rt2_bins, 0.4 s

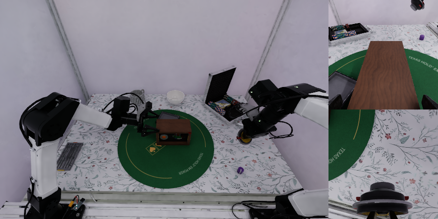R 239 -316 180, 24 10 -97, 30 -95 -3, 15. L 361 50 120, 6 -97 -24, -100 -6 -2, 94. Camera -167 -1 655, 76 2 -65, 2 -100 0

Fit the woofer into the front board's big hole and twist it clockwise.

0 128 128 128 128 128 128 255 128 128 128 128 128 127 0
